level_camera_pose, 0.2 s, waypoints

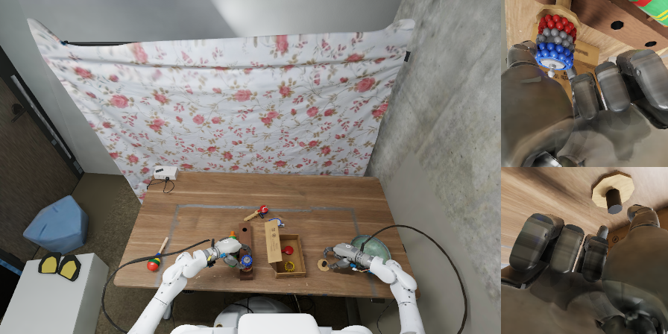R 385 1273 523, -41 91 -7, 18 0 -98, 36, tips -60 -140 235, -56 -183 235, -29 -144 135, -8 -146 131, 11 -151 124. L -17 1188 490, 43 89 -15, 34 -1 94, 48, tips -72 138 224, -74 199 225, -32 151 125, -12 153 123, 9 160 116. Camera 1332, 0 75 67, 100 0 0
R596818381459591493518500402036t500500500i500500500m500500500r500500500l500500500 L496797372543589485534499594048t500500500i500500500m500500500r500500500l500500500

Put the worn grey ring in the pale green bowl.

R596818381459591493518500402038 L495794372545588485534498594001
